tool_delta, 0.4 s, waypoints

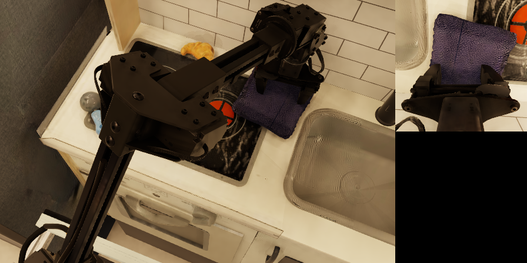R 134 537 348, 1 100 4, -95 0 30, 56. Camera 565, 0 89 45, 100 0 0

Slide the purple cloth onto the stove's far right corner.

R501483506499503496500
